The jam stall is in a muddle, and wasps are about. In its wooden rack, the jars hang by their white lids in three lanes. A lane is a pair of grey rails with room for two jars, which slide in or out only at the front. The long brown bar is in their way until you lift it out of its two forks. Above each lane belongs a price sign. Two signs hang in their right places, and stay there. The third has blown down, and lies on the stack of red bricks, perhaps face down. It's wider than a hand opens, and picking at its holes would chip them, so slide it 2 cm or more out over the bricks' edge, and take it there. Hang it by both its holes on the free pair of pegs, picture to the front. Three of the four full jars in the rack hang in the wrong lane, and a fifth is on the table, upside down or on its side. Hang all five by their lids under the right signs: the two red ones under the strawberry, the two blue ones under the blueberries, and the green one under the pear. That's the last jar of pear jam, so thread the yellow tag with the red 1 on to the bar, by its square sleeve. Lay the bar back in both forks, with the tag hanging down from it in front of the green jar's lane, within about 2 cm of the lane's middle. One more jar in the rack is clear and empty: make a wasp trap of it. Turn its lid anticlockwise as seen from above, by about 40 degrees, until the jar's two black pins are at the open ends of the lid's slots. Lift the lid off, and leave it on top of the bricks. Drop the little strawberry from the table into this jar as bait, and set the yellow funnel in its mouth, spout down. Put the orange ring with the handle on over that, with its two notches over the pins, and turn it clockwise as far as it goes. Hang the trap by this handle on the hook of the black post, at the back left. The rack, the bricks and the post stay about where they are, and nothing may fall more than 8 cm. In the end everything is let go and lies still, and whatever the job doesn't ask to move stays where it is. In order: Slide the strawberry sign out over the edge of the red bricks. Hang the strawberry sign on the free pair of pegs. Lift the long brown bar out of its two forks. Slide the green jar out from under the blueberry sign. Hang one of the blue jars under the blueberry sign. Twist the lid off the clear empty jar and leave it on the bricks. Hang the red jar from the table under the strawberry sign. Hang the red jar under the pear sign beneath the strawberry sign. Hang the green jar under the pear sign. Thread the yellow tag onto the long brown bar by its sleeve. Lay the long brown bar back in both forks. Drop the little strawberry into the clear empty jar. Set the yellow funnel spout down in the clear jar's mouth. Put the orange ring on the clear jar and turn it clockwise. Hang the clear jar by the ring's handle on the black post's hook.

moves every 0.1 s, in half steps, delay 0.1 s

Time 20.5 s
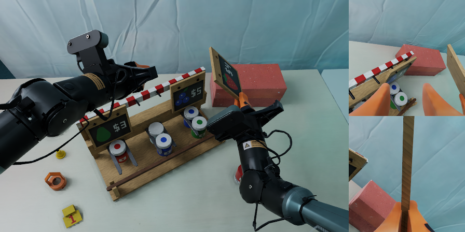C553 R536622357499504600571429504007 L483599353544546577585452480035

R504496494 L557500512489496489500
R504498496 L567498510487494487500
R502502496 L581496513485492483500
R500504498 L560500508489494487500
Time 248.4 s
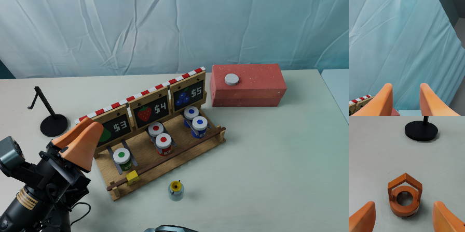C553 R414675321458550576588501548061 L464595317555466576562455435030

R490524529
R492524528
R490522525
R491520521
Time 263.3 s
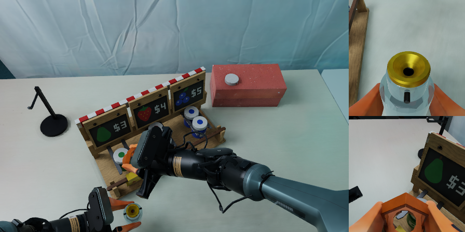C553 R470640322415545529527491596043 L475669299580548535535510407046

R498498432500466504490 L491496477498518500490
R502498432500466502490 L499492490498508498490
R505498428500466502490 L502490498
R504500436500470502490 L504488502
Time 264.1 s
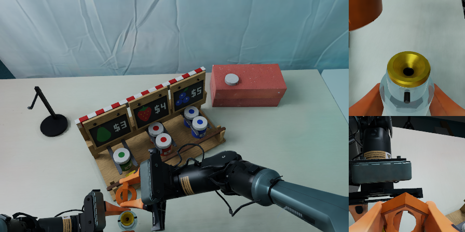C553 R470639300409541495490490599043 L473669295583550525524509403046

R504502464500484500490 L502496500
R504508472500488500490 L502496500
R501514480500492500490 L502496500
R501518482500492500490
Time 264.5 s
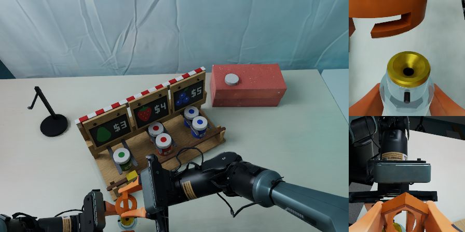C553 R470638296409541488482490598043 L473669295583550525524508403046

R499522484500494500490
R497524486498494500490
R497526488
R497520492
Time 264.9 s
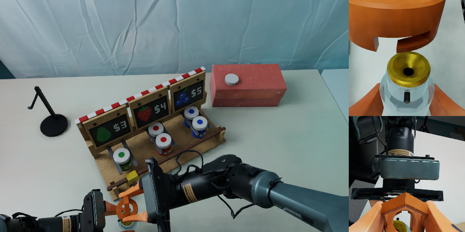C553 R471640294410540485479489597043 L473668295583549525524508403046

R498514494
R498510494
R498510494
R498510496
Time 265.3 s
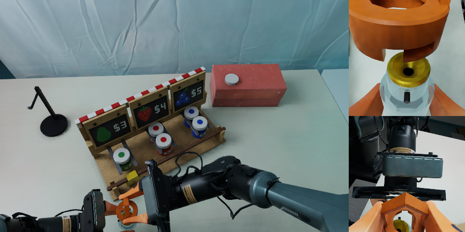C553 R471641293410540485479489597043 L473668295583549525524508403046

R498510496
R498508496
R500506496
R500502498
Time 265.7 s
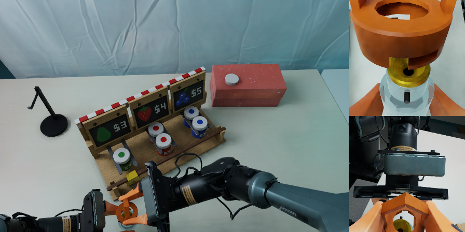C553 R471642293410540484478490597043 L473668295583549525524508403046

hold
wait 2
R498508498
R498516498500498498490
R498520498
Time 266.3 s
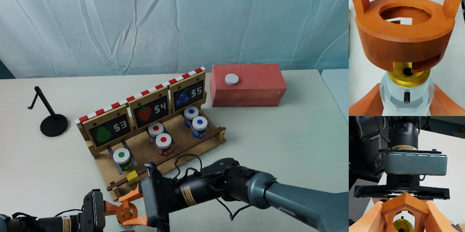C553 R470643293410540484478491597043 L473668295583549525524508403046

R498518498
R498516500500500498490
R498516500
R498516502
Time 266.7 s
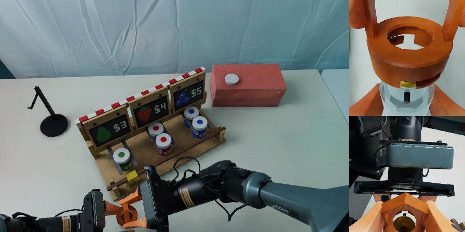C553 R470646292411541483477491597043 L473668295583549525524508403046

R500512502
R500506502
hold
hold
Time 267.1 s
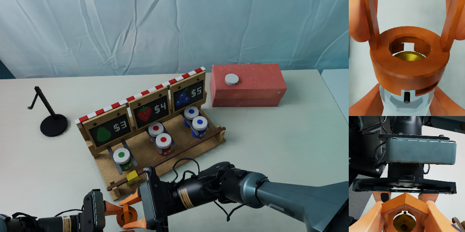C553 R470648292411542483477491597043 L473668295583549525524508403046

hold
R500506502
R500508502
R500510502498502498490
R498512502
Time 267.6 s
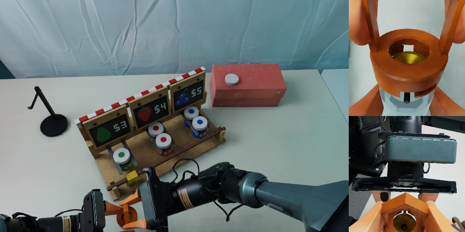C553 R470648292411542483477491597043 L473668295583549525524508403046

R498512502
R498514504
R500514502
R500514502
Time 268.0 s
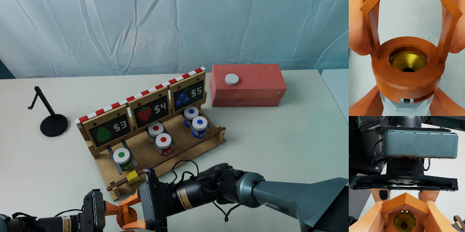C553 R469650293411542483478492597043 L473668295583549525524508403046

R500510500
R500504500
hold
hold
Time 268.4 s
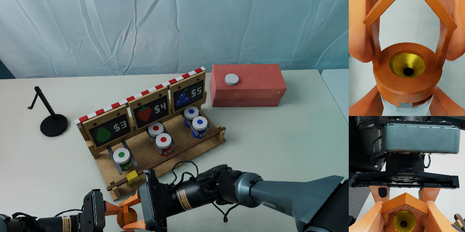C553 R469651293411542483478492597043 L473668295583549525524508403046

R500502500500504500490
R500502502498510502490
R500502502498522502490
R500502502498532502490
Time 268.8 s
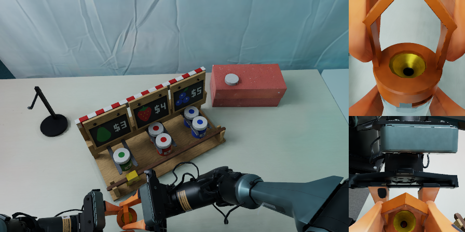C553 R469651293410541486482493598043 L473669295583550525524508403046

R502500504498540502490
R502498504496544502490
R502498504496546502490 L502496500
R502498506494546502490
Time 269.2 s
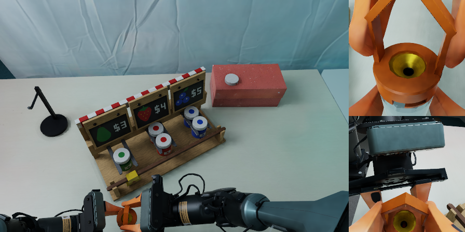C553 R469652293408540505503495600043 L473669295583550525524509403046

R502498506494546502490
R502498506494544502490
R504500504496540502490
R504500502496534502490
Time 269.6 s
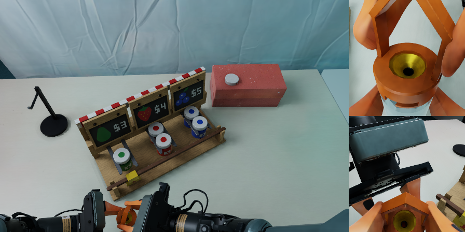C553 R469652294412539527529498596043 L472669295583550525524508403046

R504500502496528502490
R504500502496524500490
R502500502498522500490
R502500500496522500490
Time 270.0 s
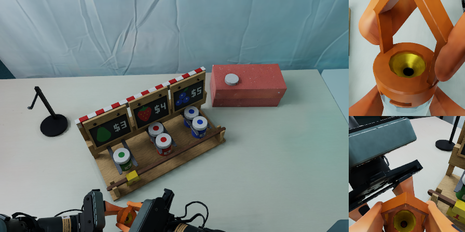C553 R469651295417538541544500590043 L473669295583550525524508403046

R500500502496522500490
R500502502496522500490
R500500500500500500490
R500500500500500500490 L498502504
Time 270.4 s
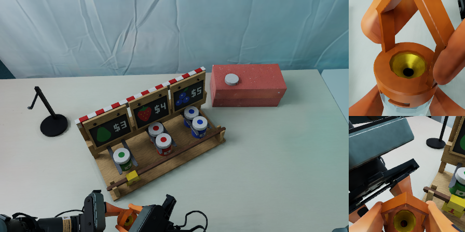C553 R470651293421539548551497586043 L473668294583550524522510403046

L498500506498494498490
hold
hold
hold
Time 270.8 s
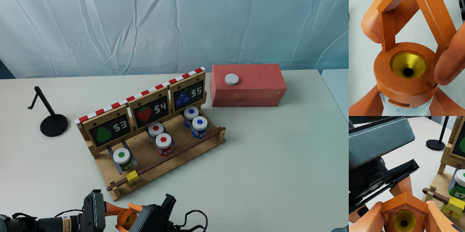C553 R469651294421538548550496586043 L473668294584549525523510403046

hold
R500502500496502502514
R500502500496502502511
R500502500496502500509
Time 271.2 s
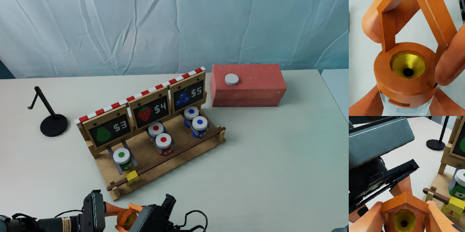C553 R470652294421539548552499586053 L473667295584547527526508404046

L498510496
R496496498 L499512492501506508490
R496492500506496500500 L499512492502506506490
R515484489 L497510492500506506490
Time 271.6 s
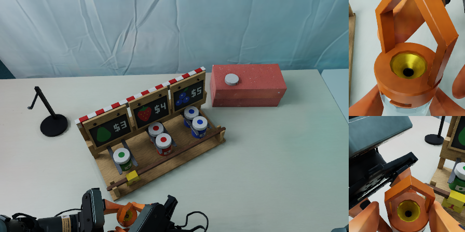C553 R470652294422540548553500585053 L473667296584547528527507404046

R531476478 L498508494502506504490
R548472471 L498506494
R556474470
R541484481 L491494511500494500490
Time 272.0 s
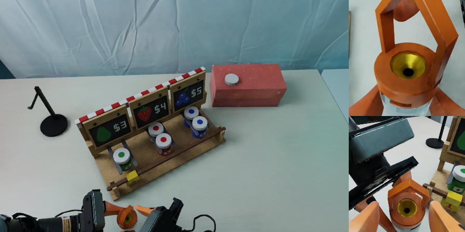C553 R474649290421538548551498586053 L473668295584548526525508403046

R525494492 L483486521498488498490
R510498497 L466470536498476494490
R506498498 L455456547499468490490
R506498498 L461460542499472490490
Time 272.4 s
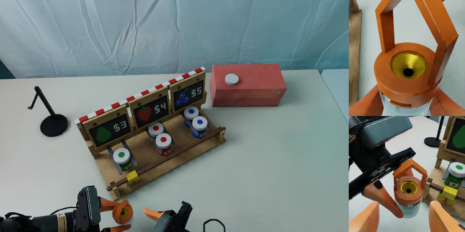C553 R478647289421539548552498586053 L469666299582547532532508406046

R506498498 L457464541497470492490
R504500500 L451462545497466492490
L455466541499468492490
L451466545499466492490
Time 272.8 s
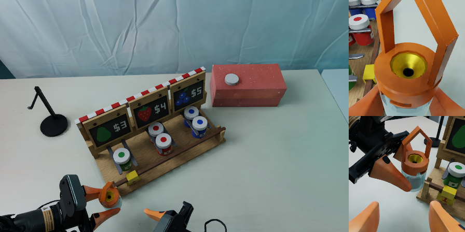C553 R478647289421539548551498586053 L461659307576544548551505414046

L445464549499462492490
L455468541498468494490
L449470543500464494490
L443468548500460494490
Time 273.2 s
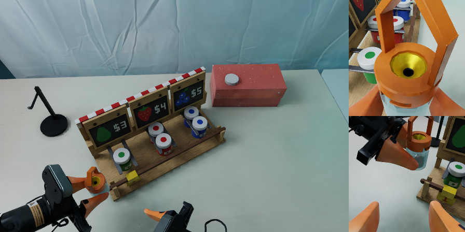C553 R478647289421539548551498586053 L454656312568543559564503423046

L453474539500468494490
L447474545500462494490
L439474548500456494490
L426474555502448494490
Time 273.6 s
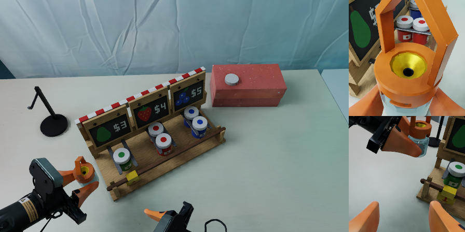C553 R478647289421539548551498586053 L446653318557544570576503435046

L420476557503444492490
L420482555504444494490
L420486553504446496490
L425492549506448498490
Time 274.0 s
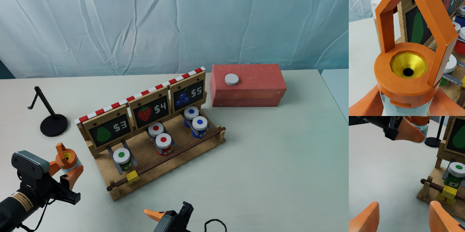C553 R478647288421539548551498586053 L434652326535543583592501461046

L425500549504448498490
L427506547504446498490
L427506547506446498490
L429506550508446499490
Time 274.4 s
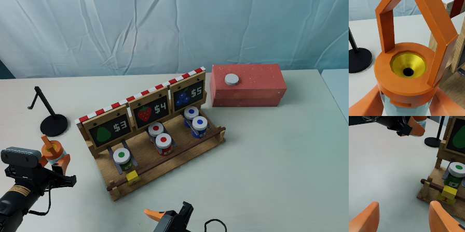C553 R478647288421539548551498586053 L421655334507544590600501492046

L431504550510446499490
L433506552510448499490
L435508552510448499490
L437512552508448499490
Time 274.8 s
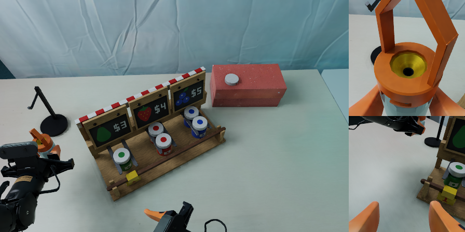C553 R478647288421539548551498586053 L412658341484543589599501517046

L439512552508446497490
L443514550506448496490
L449512547506452496490
L462508536504464498490
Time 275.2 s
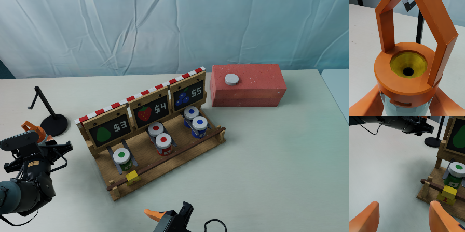C553 R478647288421539548551498586053 L403663349461542582590499544046

L468504530504470498490
L474502526504474498490
L476500525504476498490
L479498521504480500490
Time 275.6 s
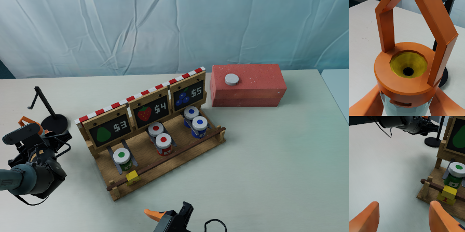C553 R478647288421539548551498586053 L398666354449543574581497558046

L483498517502484500490
L487496513502488502490
L485494511502488500490
L485494511504486500490
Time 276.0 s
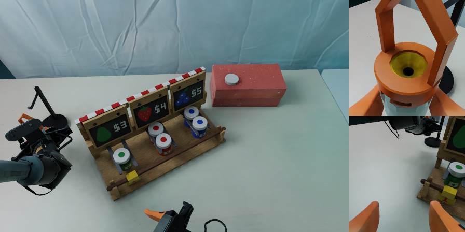C553 R478647288421539548551498586053 L396667357444544570577497564046

L483496513504486500490
L485496511502488500490
L488492507502492502490
L492490503504494502490
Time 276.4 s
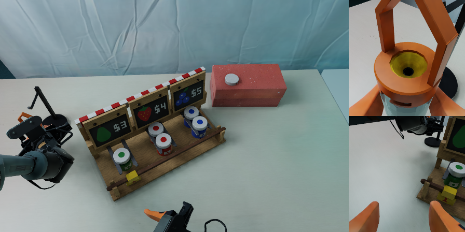C553 R478647288421539548551498586053 L395668359440544567573497568046

L494490502
L494490502
L494490502
L496490502
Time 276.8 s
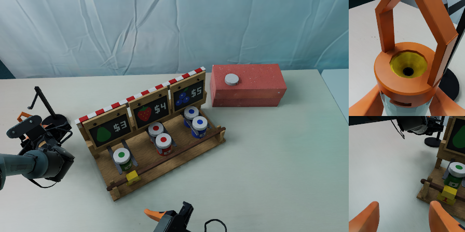C553 R478647288421539548551498586053 L395668359439544566573497569046

L498494502
L498496500
hold
hold
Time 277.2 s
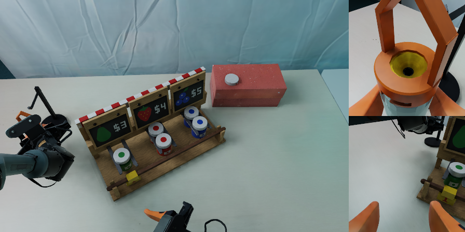C553 R478647288421539548551498586053 L394667359438543566572497569046

hold
hold
hold
hold
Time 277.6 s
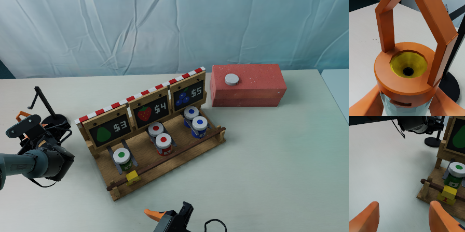C553 R478647288421539548551498586053 L394667359438543566572497569046

hold
L497500516498504502490
L494498534498506504490
L495498552498508504490
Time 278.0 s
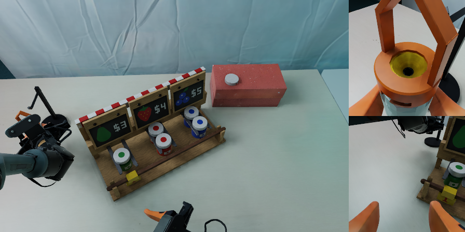C553 R478647288421539548551498586053 L393666360438542566572496570046

L500502564498508502490
L505506546496508502490
L507512543496506500490
L506518538496506500490
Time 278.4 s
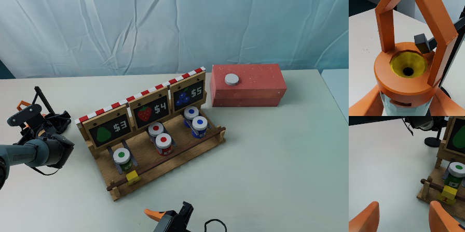C553 R478647288421539548551498586053 L392665368438541567573497569046

L506518536496504500490
L505526522
L505528512
L506530506
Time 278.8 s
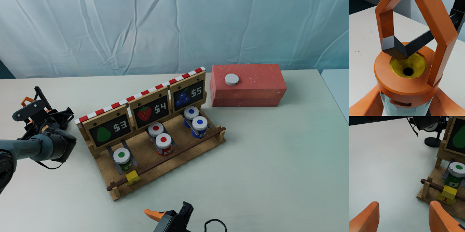C553 R478647288421539548551498586053 L392668373438541567573498568046

L506526506
L506520506
L505518508
L506518506
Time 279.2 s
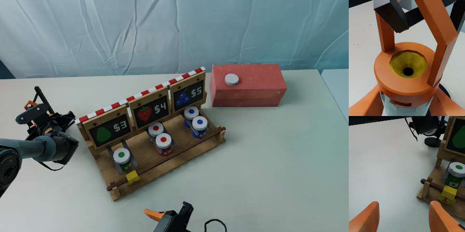C553 R478647288421539548551498586053 L392672372439543567573499568046

L504514506
L504506506
L504502506
L504500506
